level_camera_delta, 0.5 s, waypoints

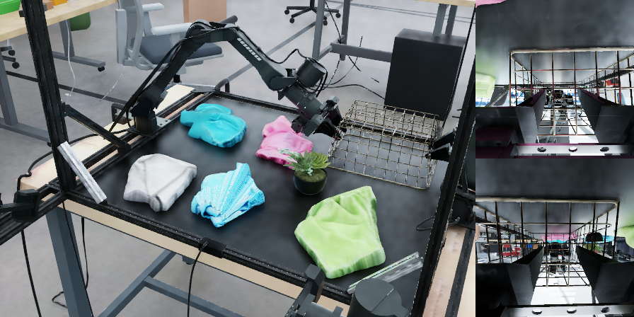R 520 673 1184, -81 42 40, -44 1 -90, 52. L 297 677 1297, 74 56 -37, 45 0 89, 51. Camera 747, 0 51 86, 100 0 0

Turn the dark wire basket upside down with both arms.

R538481487500502500528 L464469519500500500529
